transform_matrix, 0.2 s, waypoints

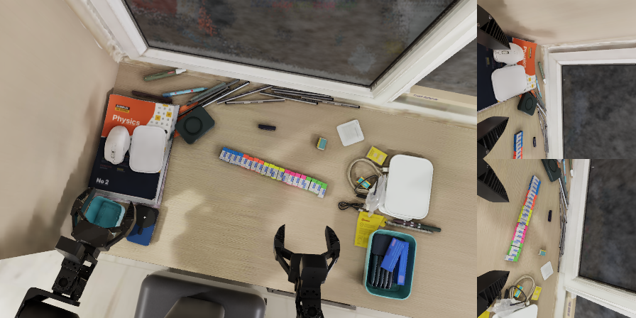R 375 -234 162, 82 11 -56, 15 -99 3, 94. L 363 225 146, 95 -15 -26, -16 -99 2, 94. Camera 360 -81 1178, 13 3 -99, 19 -98 0
right matrix: 0.547 0.155 0.823 0.375 0.110 -0.988 0.112 -0.234 0.830 0.029 -0.557 0.162; gripper: 0.094
left matrix: 0.261 -0.156 0.953 0.363 -0.025 -0.988 -0.155 0.225 0.965 0.017 -0.262 0.146; gripper: 0.094

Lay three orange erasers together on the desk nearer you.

right matrix: 0.568 0.188 0.801 0.378 0.145 -0.981 0.128 -0.229 0.810 0.043 -0.585 0.160
